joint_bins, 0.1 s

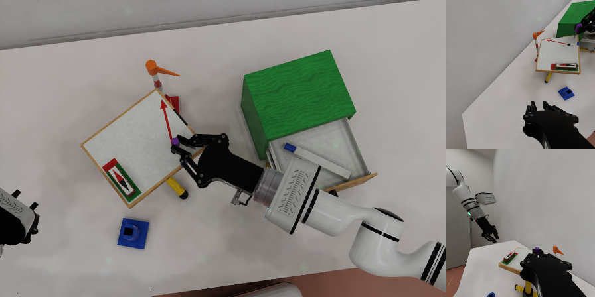R joints 8 104 42 87 9 19 -165, 373 35 246, 64 77 -5, 77 -64 -1, 10. L joints -32 -35 145 129 137 39 -210, 341 294 231, 52 -8 -85, -70 -62 -36, 25. Camera 171 13 935, 25 -6 -97, -23 -97 0

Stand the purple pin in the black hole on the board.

128 130 128 123 127 132 127 0 128 128 128 128 128 128 128 103
